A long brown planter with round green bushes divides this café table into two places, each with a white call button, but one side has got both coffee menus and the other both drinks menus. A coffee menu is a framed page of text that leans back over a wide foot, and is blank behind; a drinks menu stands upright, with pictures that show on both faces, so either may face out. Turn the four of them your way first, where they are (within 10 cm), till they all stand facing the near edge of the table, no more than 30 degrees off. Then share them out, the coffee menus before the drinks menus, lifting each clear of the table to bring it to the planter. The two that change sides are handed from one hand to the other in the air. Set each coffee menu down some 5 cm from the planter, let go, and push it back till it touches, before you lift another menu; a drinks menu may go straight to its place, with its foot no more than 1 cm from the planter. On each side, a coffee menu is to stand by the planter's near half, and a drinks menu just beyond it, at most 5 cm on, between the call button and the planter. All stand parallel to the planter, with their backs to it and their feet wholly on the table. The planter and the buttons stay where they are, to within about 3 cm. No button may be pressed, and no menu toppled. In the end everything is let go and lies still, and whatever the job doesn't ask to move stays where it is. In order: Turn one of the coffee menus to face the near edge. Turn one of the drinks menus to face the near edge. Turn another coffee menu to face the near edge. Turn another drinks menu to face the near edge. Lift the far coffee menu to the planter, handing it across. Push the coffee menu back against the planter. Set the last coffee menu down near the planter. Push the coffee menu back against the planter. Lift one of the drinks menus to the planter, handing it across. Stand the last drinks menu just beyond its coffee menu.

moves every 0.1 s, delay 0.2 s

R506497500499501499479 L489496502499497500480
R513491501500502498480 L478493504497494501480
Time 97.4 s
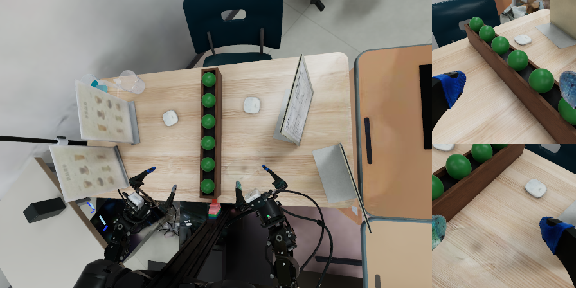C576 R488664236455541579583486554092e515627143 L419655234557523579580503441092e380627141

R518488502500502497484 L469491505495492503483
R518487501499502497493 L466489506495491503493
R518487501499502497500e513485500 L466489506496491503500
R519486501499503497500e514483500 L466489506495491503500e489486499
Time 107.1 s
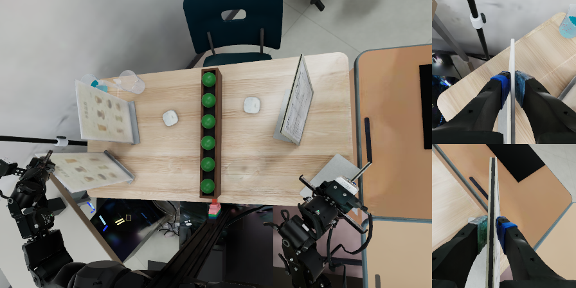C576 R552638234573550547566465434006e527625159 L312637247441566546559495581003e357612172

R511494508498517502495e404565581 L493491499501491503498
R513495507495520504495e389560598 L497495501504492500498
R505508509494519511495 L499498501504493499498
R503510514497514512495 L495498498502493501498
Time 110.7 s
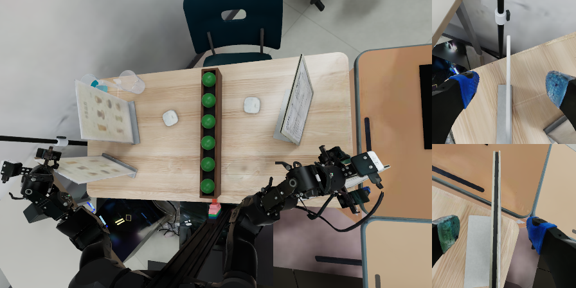C576 R559644237577564503531467411066e487640205 L310641244432566530537496593066e369631186

R483466521503493498500 L512459505502508503500e496492508
R483478529503488496500e487492511 L513470512501514503500e500497508
R485492533503484495500e487498502 L511483519503517502500
R487504533503482497500 L510496521502518502500
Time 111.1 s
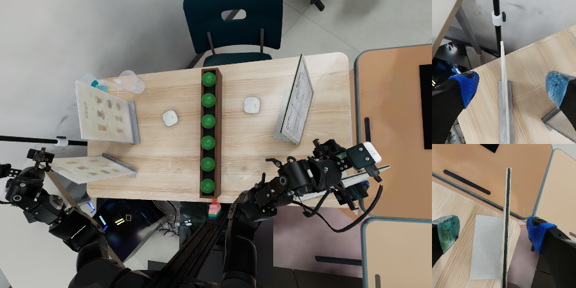C576 R553633245578561512538468413066e485638208 L314628246434565537547498588066e367628187

R490507531503482496500 L508500521502518502500
R487508530502483497500 L509503521501518501500
R483507531501482497500 L509504520500517501500e495495495
R480501531501482498500e511505493 L512502520500517501500e493493495
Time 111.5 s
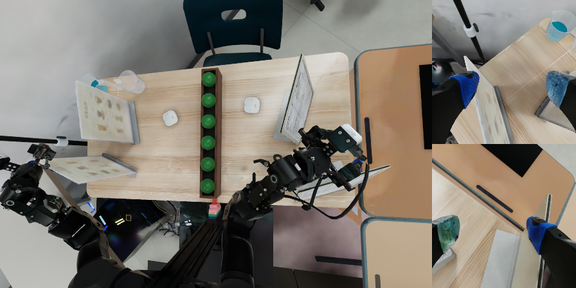C576 R549634257576557532555470422066e483638208 L318628253444564553567498574066e367628188

R477499528499483499500e515504496 L512501518498516503500
R487496516499490498500 L509501512499511502500
R484493514498491500500 L515497513499510501500
R478489517497489501500 L523493515498511502500
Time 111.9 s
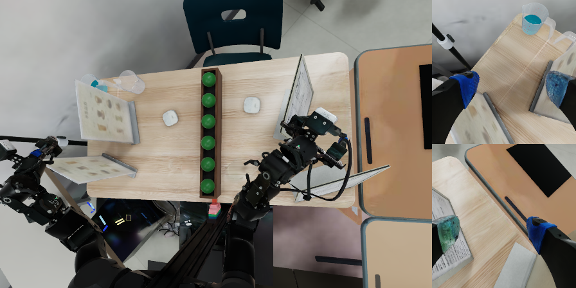C576 R540634269567555550572471437066e485639206 L323629261457564564582499557066e366627188

R475486520498488501500e507493510 L526492516498512502500e493489502
R474490518497489501500e507494507 L528494517498512501500e493489502
R475493516496489500500 L528495517497512502500
R476493516497489501500 L530496518498512501500
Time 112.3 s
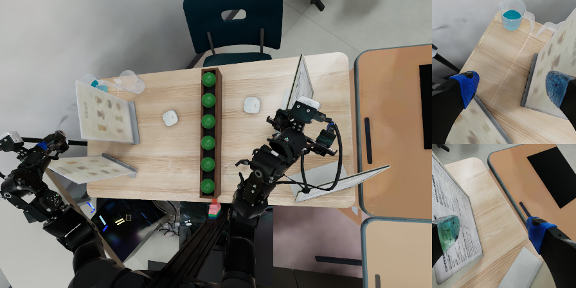C576 R531631275558558557581470450066e485637209 L332628267467566567590500544066e365625190

R479500513497490501500 L525497516499511501500
R481504510497492501500 L522500514499509500500e497493504
R485506507497493501500 L518501511499507500500e496493501
R488504506498494501500e508500500 L510501508499505501500
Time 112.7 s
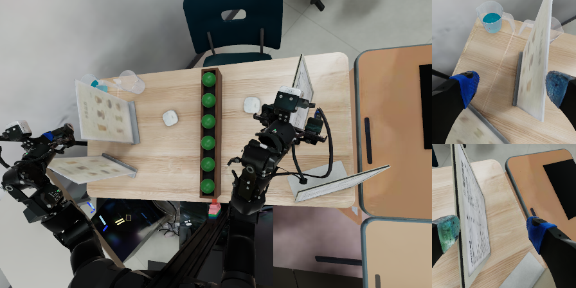C576 R523630281549561562587468462066e485635211 L342627273476567570595503530066e364622193

R490502505499496500500e510500499 L508499507500504501500
R497501502 L506499505501503500500
R498503501498499500500 L506500505501503500500
R497504501498498500500 L507501505500503500500e496494498
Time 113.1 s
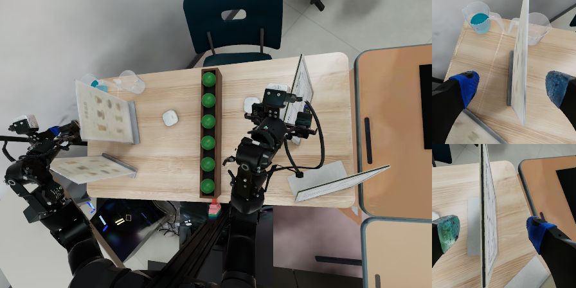C576 R517631283544563564590469470066e486635211 L347628276480568570597504523066e364621194

R495504502498497500500 L508501506500504500500e496493499
R494504503499497500500 L504500504
R495504503499497500500e508501499 L504499504500502500500
R497502502e508500499 L503499503
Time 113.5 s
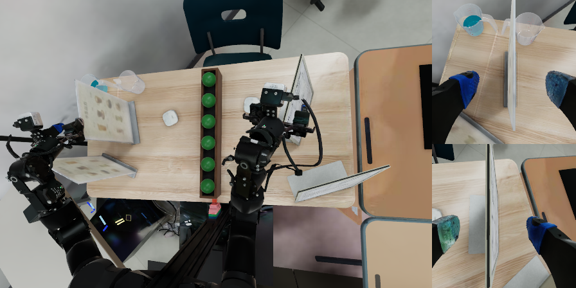C576 R515632284542565564591468473066e487635211 L350628278484568571598504519066e363619194

R502501499 L502499501
R502502498 L502500501
R502502499 L502500501
R502502499 L502500501
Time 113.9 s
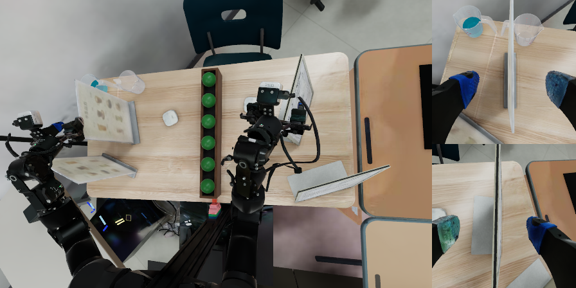C576 R514632285540565565592469475066e488635211 L350628279484568571598504518066e363619194

R502502499 L502500501
R502501499 L502500501
R502502499
R501501499
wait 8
R503508500 L499509501
R505516500 L498518502
R507522499499501500490 L497527501499499500490
R508522500499501501490 L496530500499499500490
R508519500500501501494 L496526500499499500494
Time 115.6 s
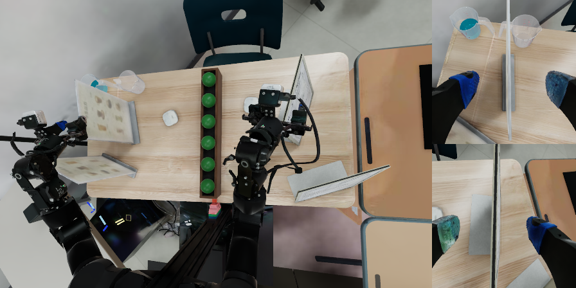C576 R515636285540565565591468475064e489637209 L351631280485567572598503517064e364620194

R506516500e511505491 L495523500
R504512500e511503493 L496516500
R504508500 L497513499
R501504501500499500460 L498508499499499501460
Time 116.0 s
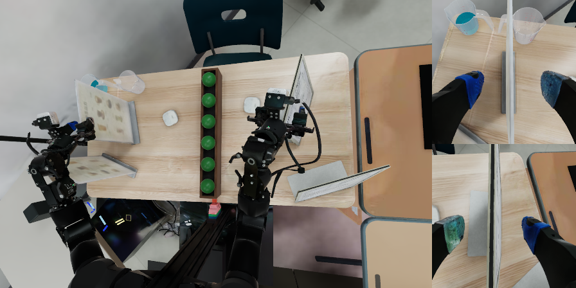C576 R518643284541565564591469474056e491639206 L350640281485568572598503518056e365623193

R500502501500499500460 L498505498499499501460
R500500501500500500460 L498503499500499500460
R500500500500500500477 L498502499500499500477
R500500501500500500493 L498502499500499500492
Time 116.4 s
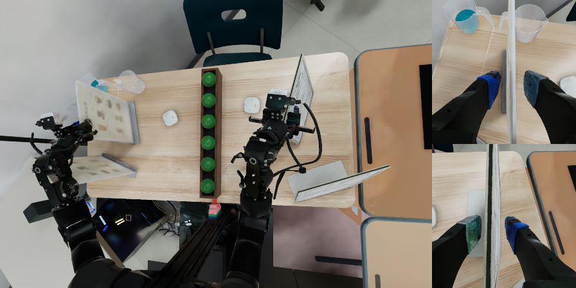C576 R518645284541565564591469474015e492639205 L350642281485568572598503518016e365624192

R500500501500500500495 L499502498
R500500501500500500495 L499502498
R500500501500500500495 L499503498
R503492504503500498495 L498496501501499501498
R505485506506500496495 L497489503503498501498
R509477504506506496495 L498486502502492501498
R512470502505511497495 L499482501502488503498
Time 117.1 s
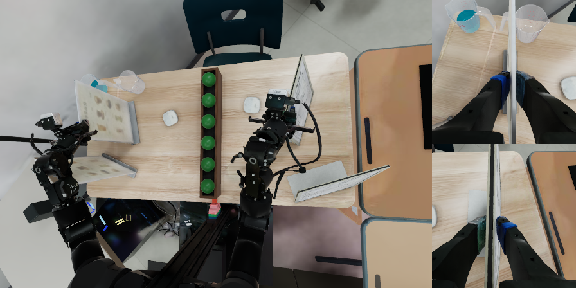C576 R518645285541565564591468474006e492639206 L349642281484568572598503519003e365624193

R520470498505516497495 L501484501502486504498
R524474497507517497495 L501487502502484504498
R525481495506518497495 L501491505502483503498
R523486494506519497495 L502491508503483503498
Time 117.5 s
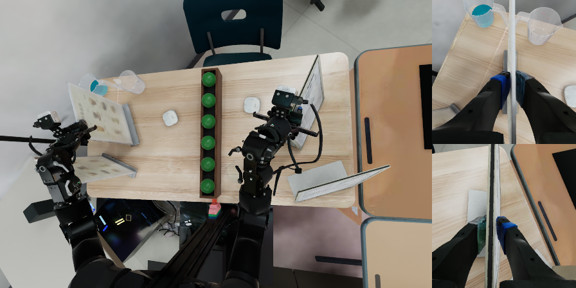C576 R525641282554564554584467456006e492637209 L348640280466569565591507540003e367624196

R518485499507520496495 L500491511504482503498
R514485502507519495495 L499492513504481502498
R508484505506518495495 L500492514504481501498
R506485504505518495495 L501492515504482501498
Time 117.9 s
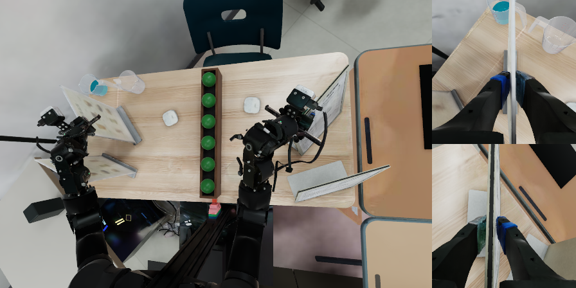C576 R532641278568563537567468433006e491634212 L349639282449567554578508562003e373625204

R504483503503517495495 L501492512504482502498e538505529
R504481502502516495495e484478519 L503492508504481501498e549507529
R504484503502513495495e483479517 L506495503504482497498
R505489505503511496495 L507497500503484496498
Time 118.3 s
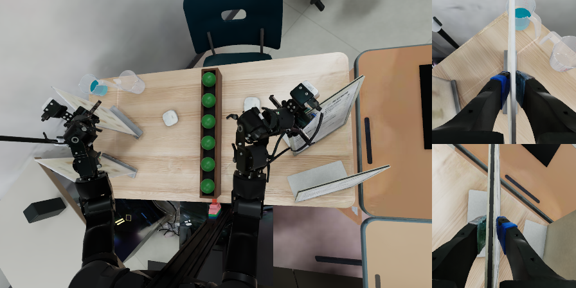C576 R533642277575563520549467419006e488629217 L350638286436564543561509579003e382625213

R505496505502508496495 L504498499502486498498
R506498505502506495495 L501499499502488499498
R508492505502503494495e484489506 L500499500502493499498
R502492505502500497495 L499502501502496500498
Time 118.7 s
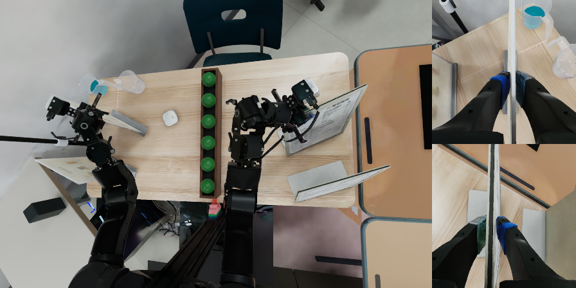C576 R532644277577564508537467413006e484624221 L353639285431566529544506590003e399625221

R499494503502499499495 L495502501502495503498
R499496502502499500495 L494501500501495503498
R498498502 L500502501
R497500502501499501495 L502502500500499498498
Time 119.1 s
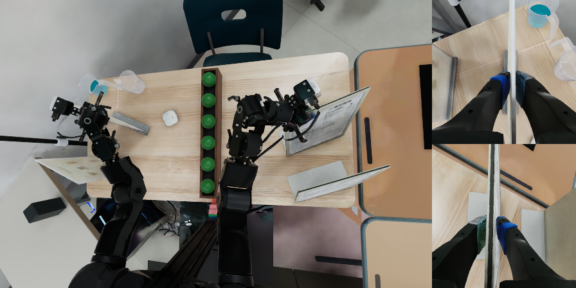C576 R533645277577563506535467412006e481622222 L353641286429566525538505592003e407623223

R496502502500499502495 L501504499
R495503501e492496501 L501505498499500498498
R495503501500500502495e492496501 L501505499
R495502501500500502536 L501504499499500498540
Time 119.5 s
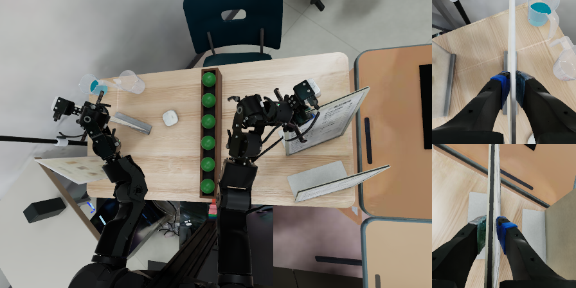C576 R533645277577563507535467412006e480622222 L354642286430567525537504593003e409621224

R496501501500499502536 L500503498499500499540
R497501502500499502527 L500502499500500499540
R497501501501500501507 L500503499500500499534
L500503498499500499521
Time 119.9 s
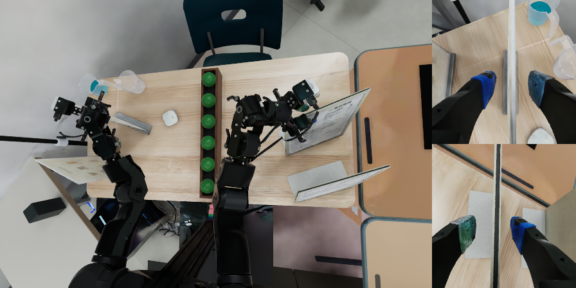C576 R532645278577564507535467413037e479621222 L354642286430567525537504593039e409621224

L500503498499499500508
R498499501 L499503498
R498499501 L499502499
L499502499
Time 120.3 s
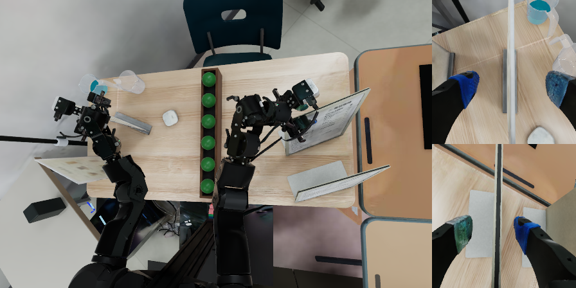C576 R532646278576564507535467413041e478621222 L354642286431568525537504593066e409621224

L499501498
L499501498
L499501499
L499502499
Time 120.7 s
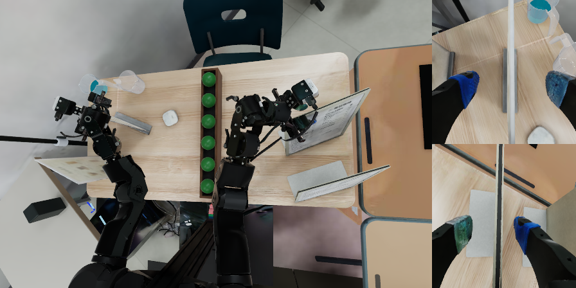C576 R532646278576564507536467412041e478621222 L354643286431568525537504593066e409621224

L499501498
L499501498
L498501499
L499502499
L499501498
L498501498
L499502499
L499502499
L499501498
L499501498
L499501499
L498502499
L498502498
L498501498
R500500500500500500460 L501491497
R500500500500500500460 L504481497
R504493502500499497474 L508470498502505502500
R508487503501499495494 L511464498504509505500
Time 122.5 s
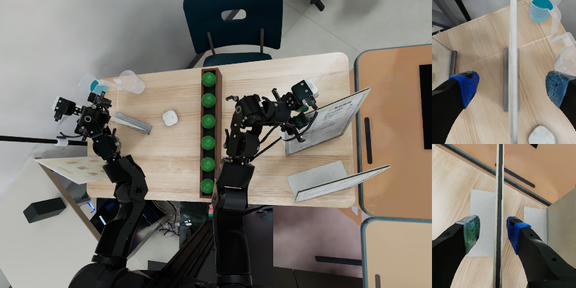C576 R532645278576564507535468412016e478621222 L355641285431568524537505593066e410621224

R508473503501498494495 L509475495505512507500
R506460504501497494495 L507490494504514508500
R508462504503499493495 L503500494502508505500
R507464506504492491495 L502500495503509505500
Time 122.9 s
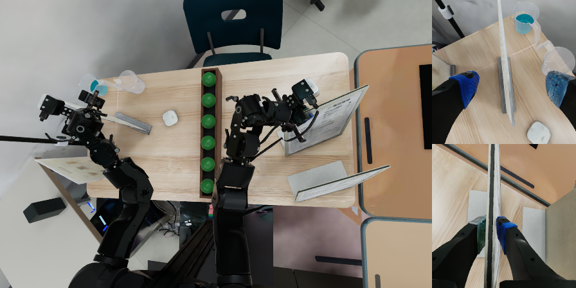C576 R531644277575566507537467413006e478621222 L359629285431562538550503587066e413624222

R502469506502484492495 L504499497505514507500
R500474506503481493495 L503501494506515508500
R500477506504481494495 L503504494505515507500e483527474
R501479505503481493495 L502503493506514507500e476526472
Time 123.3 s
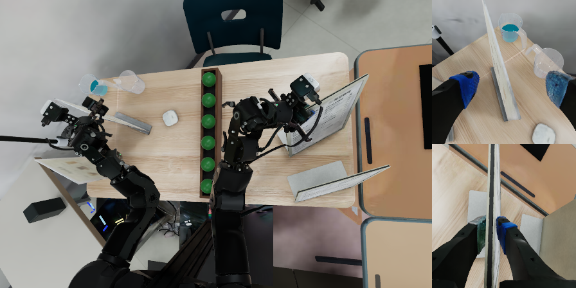C576 R530637279573565519550466420006e476623221 L361627285435553554564502577066e413631217

R503480504503481493495 L498502491506514510500
R502481505504481494495e513515489 L501503492506515509500
R501482505505481494495e518515489 L501504490506514507500
R504483503504482493495 L501504488506513507500e476515467
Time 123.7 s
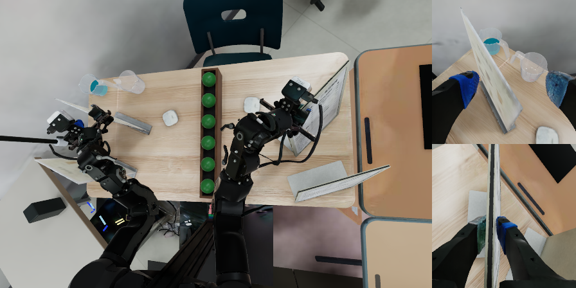C576 R527636280564566539571467438006e476629217 L364628284445541573580501560066e407640207

R505483502504482494495 L501503487505514507500e474513465
R503484504505481495495 L504503485504515509500
R503484504506482495495e521508492 L506502484505515508500
R503484503505482495495e525507492 L505502482505514507500
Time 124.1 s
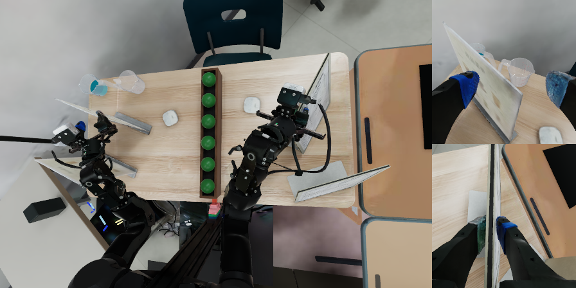C576 R525636281551566556586467461006e481634212 L367628281461529587592503540066e401646195

R501483502504481495495 L506501481505514508500
R498481502505481496495 L508500480505514508500
R497481502505481496495 L509500478505514508500
R496481501505481496495e528501493 L510500477505514509500
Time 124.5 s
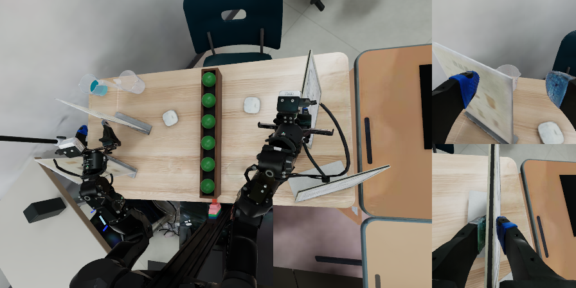C576 R523635281531565569594467489006e489637209 L373627275482516597598510516066e397648181

R495481500505482497495e533500491 L511500476504514509500
R492479499505481496495 L513500474504515509500
R488477499505480496495 L514498473505515509500
R484473499506480497495 L514499473505514509500e480484461
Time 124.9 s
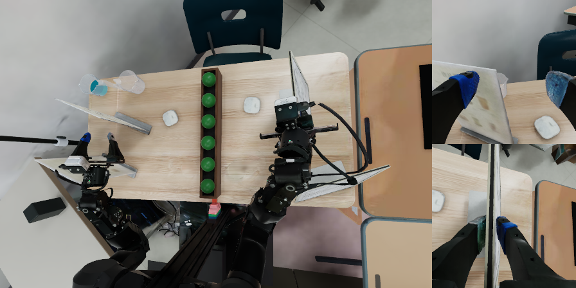C576 R520633280514565575593466511006e497637206 L379625267501508600598518498066e394647170

R484470498506481497495e539489491 L516498472505514509500e477480461
R480467495506481495495 L517501472503515510500
R475471492504481496495 L517500473503515509500
R484479495503489497495e529484492 L508500484502508506500e484482481
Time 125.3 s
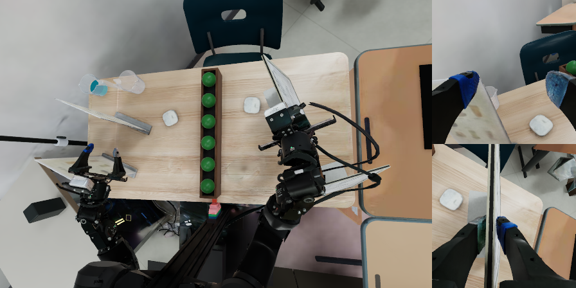C576 R513626278493562578586465536006e507635204 L386623257522499598593530480066e388642157

R485477496504492497495e522484497 L505501488501507505500e480479483
R481471495505490496495 L510501486501511505500
R470464494507486499495 L511502485501512505500
R468465492507486499495 L507501487502510505500e483480490
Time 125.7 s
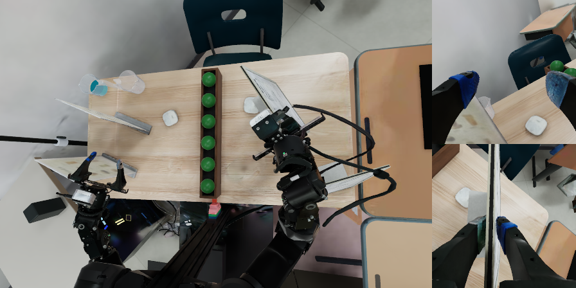C576 R505622275482564575578463550006e518629202 L391621250536496593587538468066e383636150

R474471490505488497495e517477502 L506500487502510504500e479476490
R474471490505489497495e516476504 L507503487500511505500
R482476494505492499495 L504503492499507504500
R479476493506491500495 L503501493500507503500
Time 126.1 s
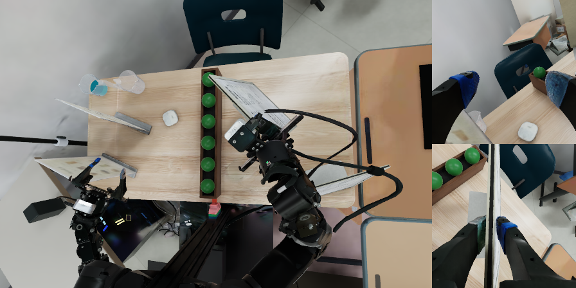C576 R492613271468563571567462564006e523623203 L395620245551493586579543456066e378630147

R475477490506489499495 L505500490501510503500e480476499
R469475486506487499495e509479504 L505500489501512504500e476471500
R470479484505487499495e510479502 L506503490499513505500
R472480484506487499495 L505502491499513504500
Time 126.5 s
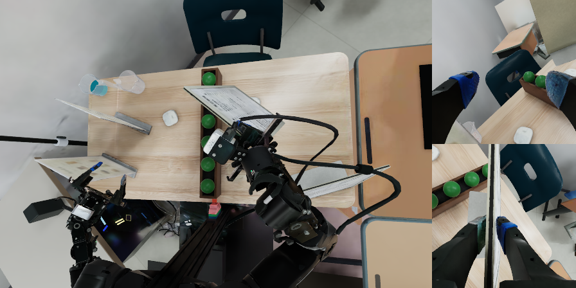C576 R482607266458562566556461572006e525618205 L398619241562493578571547448066e373625147

R472481486506487500495 L504501493499511503500e483479508
R471484484506486501495 L503500494499512503500e480474511
R469487482506485501495e505485501 L503502494498514503500
R471487482505486501495e508482499 L502502495498512503500
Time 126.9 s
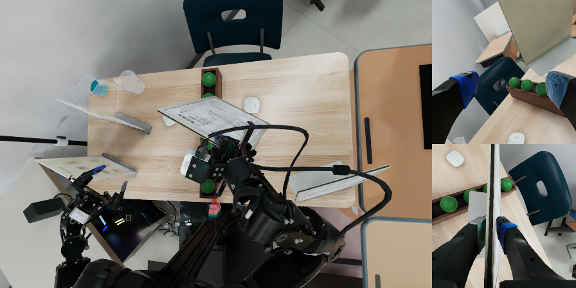C576 R472604259448562559542459581006e526612207 L400619237575495566560549437066e366618149

R473489481505486502495 L501502497497511503500
R474493482506487501495 L501500497497513504500e484473521
R475493483505488501495 L501500498498512504500e484471521
R471495480504485502495e502489503 L501503499497512504500
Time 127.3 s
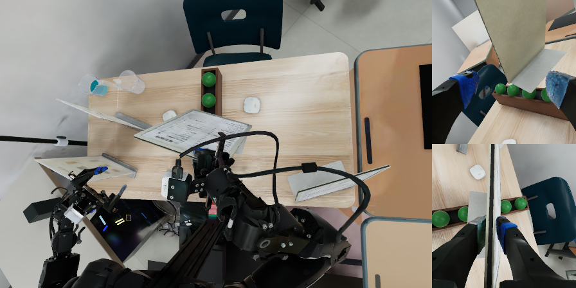C576 R461603251438561549526457586006e527609208 L401618235585498552546549426066e361611155

R471495479505485503495e503488502 L500503499496513503500
R475496481504487502495 L500502499497512503500
R480497486504489501495 L500502499497510503500
R481495488504491502495 L500502499497508503500
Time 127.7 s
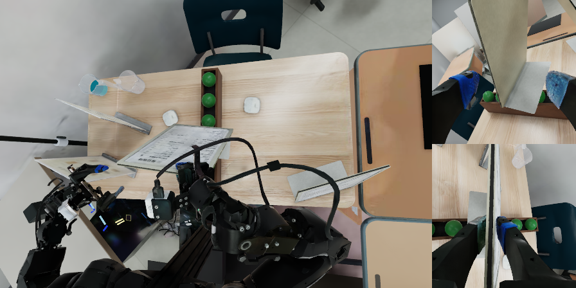C576 R450605243429561537508456589006e526607209 L401617235593502537531549419066e356603163

R483494489504492503495e499494503 L500502500498507503500
R486494491503493503495e501492502 L500502500498506503500
R489493494503494503495 L500501500499505502500
R494493499503497502495 L500502499499503501500
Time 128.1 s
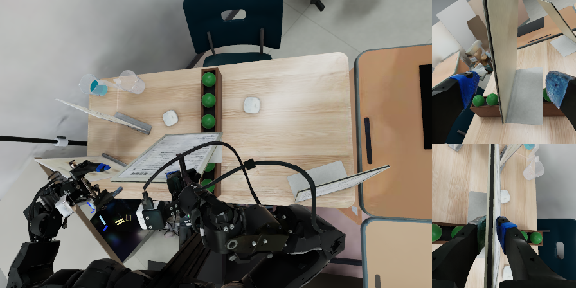C576 R444606237426561528497455589006e525607211 L401618234596505526521547414066e354599169

R494492499503498503495 L500502500499502501500
R492492497503497503495 L500502500499503502500
R491493496503496503495 L500502499499504502500
R490493495503496503495e500495502 L501501499499504501500
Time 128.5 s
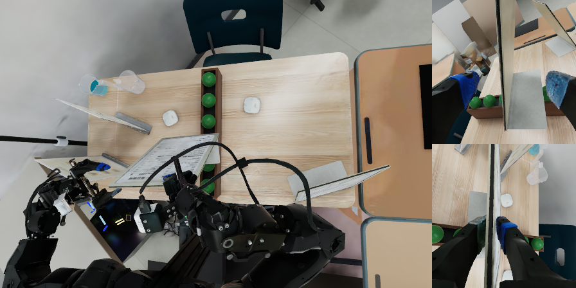C576 R442607236425561526493454589006e524607212 L401618234597506522517547413066e354598171

R491493496503496504495e500494502 L501501500499503501500
R495492499502498503495 L500502500
R498492502502500503495 L500503499
R499492503502500503495 L501502499
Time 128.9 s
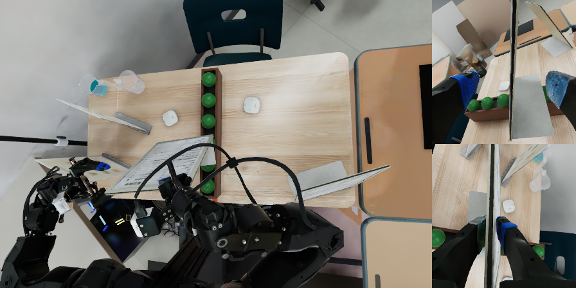C576 R439608233423560522489454588006e524606213 L401617234598507519513547413066e354597173

R498491502502500503495 L501502499
R498491502502500503495 L500502500
R498492502502501503495 L500502500
R498492503502501503495 L501502499
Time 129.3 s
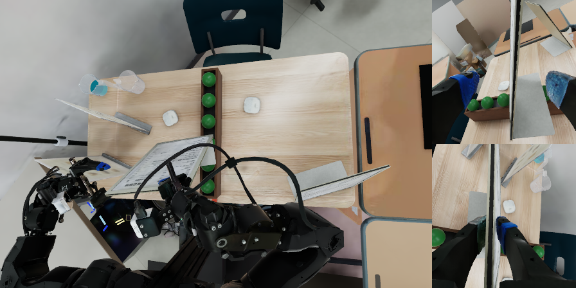C576 R439608233423561521488454588006e524606213 L401617234598507519513547413066e354597173

R499492503502501503495 L501502499
R499492502502500503495 L501502499
R498492502502500503495 L500502499
R498492502502500503495 L500502500
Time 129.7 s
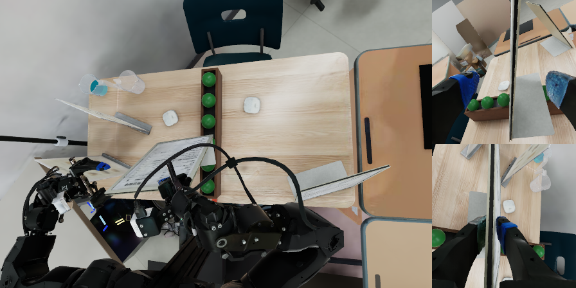C576 R439608233423561522488454588006e524606213 L401617234598507519513547413066e354597173

R498492502502500503495 L501502500
R498492502502500503495 L501502499
R499492502502500503495 L501502499
R498492502502500503495 L501502499
R498492502502500503495 L500502499
R498492502502501503495 L500502500
R498492502502501503495
R499492502502500503495 L501502499
R499492502502500503495 L501502499
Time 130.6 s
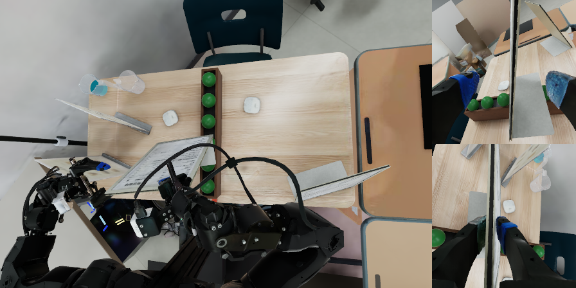C576 R439608233423560522489454588006e524606213 L401617234598508519513547413066e354597173

R498492502502500503495 L501502499
R498491502502500503495
R498491502502500503495
R498492502502500503495
